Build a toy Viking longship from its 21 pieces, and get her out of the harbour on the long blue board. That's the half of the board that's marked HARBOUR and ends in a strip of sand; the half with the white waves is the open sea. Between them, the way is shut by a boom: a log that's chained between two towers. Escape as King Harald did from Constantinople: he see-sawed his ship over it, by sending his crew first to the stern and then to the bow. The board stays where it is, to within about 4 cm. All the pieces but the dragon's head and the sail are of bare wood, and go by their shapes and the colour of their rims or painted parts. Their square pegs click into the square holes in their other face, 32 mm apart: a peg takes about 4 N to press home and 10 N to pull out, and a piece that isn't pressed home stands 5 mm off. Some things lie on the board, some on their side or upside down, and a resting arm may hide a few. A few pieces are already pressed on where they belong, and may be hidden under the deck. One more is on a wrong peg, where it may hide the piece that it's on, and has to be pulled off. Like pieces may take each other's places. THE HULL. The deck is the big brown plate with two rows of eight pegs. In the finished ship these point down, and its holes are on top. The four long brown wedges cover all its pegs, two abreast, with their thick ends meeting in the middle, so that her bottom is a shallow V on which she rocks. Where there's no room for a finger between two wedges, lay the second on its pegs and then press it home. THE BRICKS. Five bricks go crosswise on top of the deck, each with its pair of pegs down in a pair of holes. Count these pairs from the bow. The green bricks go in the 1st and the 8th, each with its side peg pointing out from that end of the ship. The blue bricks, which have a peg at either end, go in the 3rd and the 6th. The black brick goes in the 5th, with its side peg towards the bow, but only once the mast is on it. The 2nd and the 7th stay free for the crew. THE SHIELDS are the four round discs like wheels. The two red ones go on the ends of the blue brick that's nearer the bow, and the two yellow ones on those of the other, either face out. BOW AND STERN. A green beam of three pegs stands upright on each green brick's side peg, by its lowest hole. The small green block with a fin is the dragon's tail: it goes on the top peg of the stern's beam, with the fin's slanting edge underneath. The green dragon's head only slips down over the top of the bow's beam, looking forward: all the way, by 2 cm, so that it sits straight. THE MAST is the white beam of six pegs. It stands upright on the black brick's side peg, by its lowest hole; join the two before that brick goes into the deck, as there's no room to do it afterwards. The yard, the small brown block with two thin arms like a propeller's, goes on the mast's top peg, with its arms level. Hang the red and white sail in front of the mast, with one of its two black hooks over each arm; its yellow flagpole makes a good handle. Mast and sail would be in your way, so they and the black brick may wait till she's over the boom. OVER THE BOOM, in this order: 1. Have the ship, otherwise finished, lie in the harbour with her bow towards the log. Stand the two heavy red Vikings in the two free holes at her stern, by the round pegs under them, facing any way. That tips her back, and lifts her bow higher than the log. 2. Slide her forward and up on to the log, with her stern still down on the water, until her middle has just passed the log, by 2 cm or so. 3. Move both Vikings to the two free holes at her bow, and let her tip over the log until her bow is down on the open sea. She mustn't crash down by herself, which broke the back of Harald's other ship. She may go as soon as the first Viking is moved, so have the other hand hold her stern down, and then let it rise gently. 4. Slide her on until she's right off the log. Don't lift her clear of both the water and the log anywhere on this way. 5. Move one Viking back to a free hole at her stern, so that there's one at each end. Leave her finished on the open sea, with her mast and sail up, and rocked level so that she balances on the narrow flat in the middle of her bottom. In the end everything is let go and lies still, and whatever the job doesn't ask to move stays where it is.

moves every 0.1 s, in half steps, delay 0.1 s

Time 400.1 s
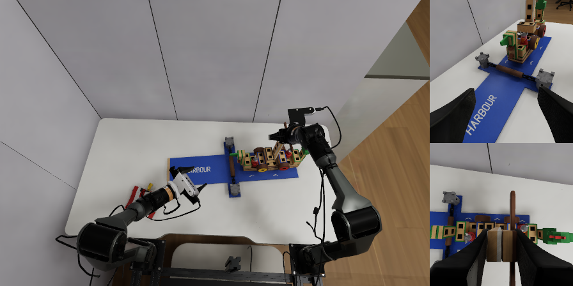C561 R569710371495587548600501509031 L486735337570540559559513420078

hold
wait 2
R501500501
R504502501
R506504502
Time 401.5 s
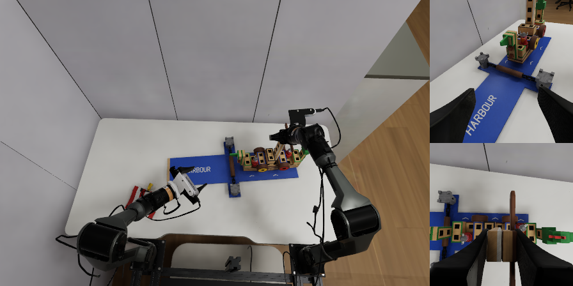C561 R570713372496588547600501507031 L486735337570540559559513420078

R499510501
R499506501
hold
hold
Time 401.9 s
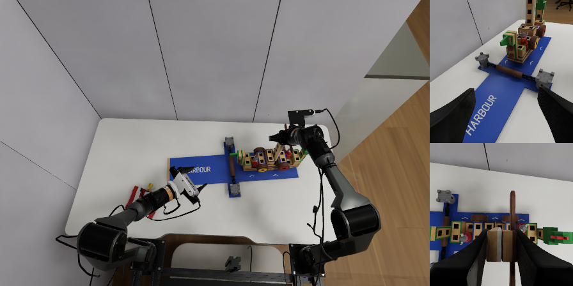C561 R570714372496588547600501508031 L486735337570540559559513420078

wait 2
R493506499
R484512499
R487518499
R490520499
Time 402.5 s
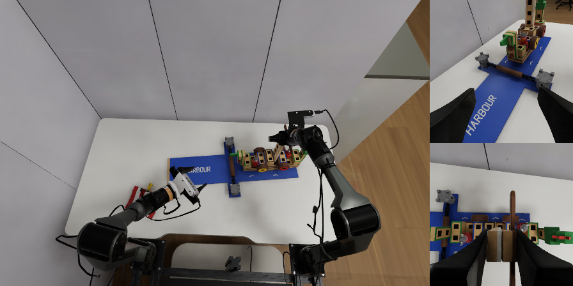C561 R570716372496588547600501507031 L486735337570540559559513420078

R494516500
R494512500
R494508500
R494508500
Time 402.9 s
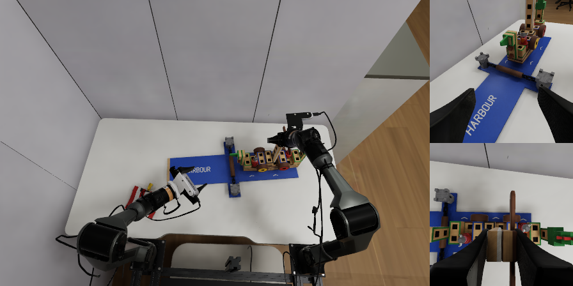C561 R570718372496588547600501507031 L486735337570540558559513420078

R494508500
R494508500
R497528492494498498490
R500548482486498495490
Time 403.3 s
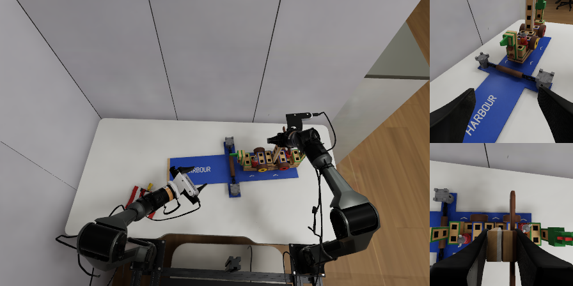C561 R570719372496588547600501507031 L486735337570540558559513420078

R504570469478498491490
R508592458468498488490
R510596453465498488490
R513600447461498487490
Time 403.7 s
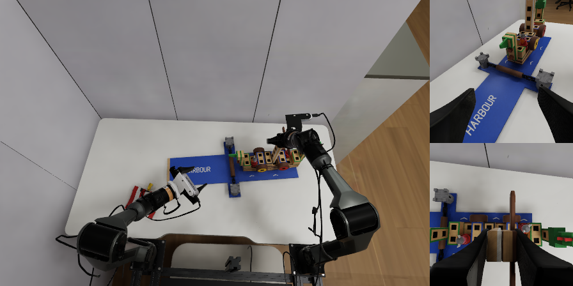C561 R569720372496588548600501507031 L486735337570540558559513420078

R511594451464498487490
R512592454465498488490
R504548477483498495490
R497506497499500501490
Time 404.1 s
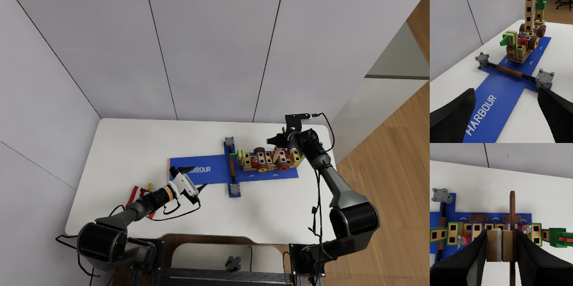C561 R569720372497588548600500507031 L486735337570540558559513420078

R494502500501500501490
R494500498501500501490
R496502499
R494504498
R496504499
R496504499
R496504499
R496504499
R496504499
R496502499
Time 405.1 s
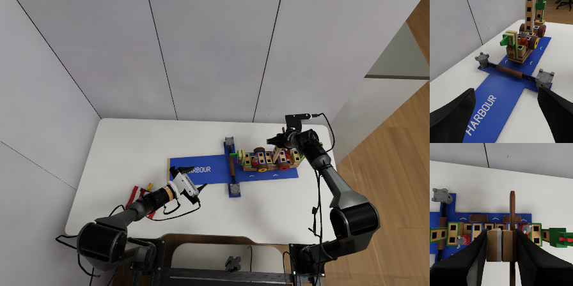C561 R569720372497588548600500507031 L486735337570540558559513420078

R496502499
R496502499
R496502499499498501514
R497502500499498501513
R499502499497498500508
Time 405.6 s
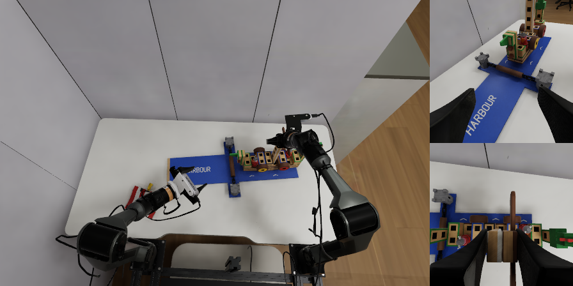C561 R569720372496587549600500507038 L486735337570540558559513420078

R501502496
R501500496
R501500496
R502480486 L487504515500494506460
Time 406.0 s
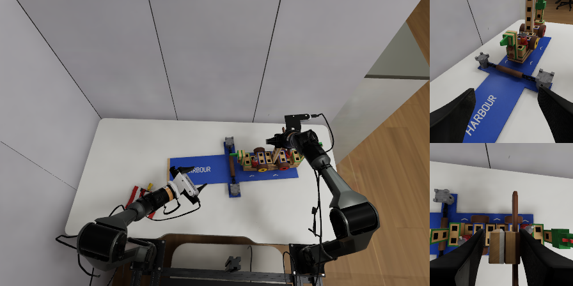C561 R569721372496588548600501507042 L486735337570540558559513420078

R504458477 L471510530502486510460
R503440470 L437522556500472521472
R502428467 L408528582499460531491
R502444477 L376534591492450539500
